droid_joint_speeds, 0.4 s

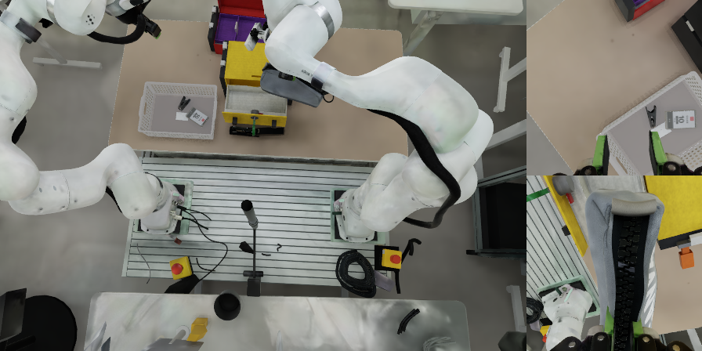R joints 69 -12 -19 -103 -8 81 -17, 322 -96 339, -6 -15 -99, 94 -34 0, 12. L joints -59 -41 39 -123 24 105 6, 458 350 334, 21 -14 -97, -52 -85 1, 36. Camera -173 -29 1164, 22 1 -98, 4 -100 0

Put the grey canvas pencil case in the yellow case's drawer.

[0.04, 0.27, 0.05, 0.23, 0.06, 0.04, -0.20, 1.00, 0.00, 0.00, 0.00, 0.00, 0.00, 0.00, 0.00, 0.56]
